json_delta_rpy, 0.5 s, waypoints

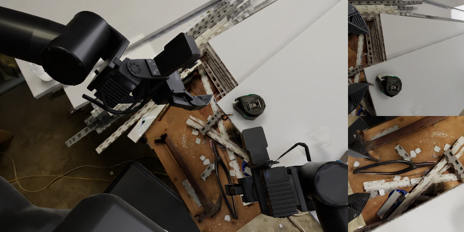R 283 -128 151, 0 1 -100, 76 -65 0, 61. L 397 122 294, 62 -34 -71, -48 -88 0, 84. Camera 169 23 943, 18 15 -97, 63 -78 0

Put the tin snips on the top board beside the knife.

{"right": {"position": {"x": 3.4, "y": 36.4, "z": -93.5}, "rotation": {"roll": -0.4, "pitch": 0.0, "yaw": 6.3}, "grip": 0.55}, "left": {"position": {"x": 0.1, "y": 0.1, "z": 0.0}, "grip": 0.81}}
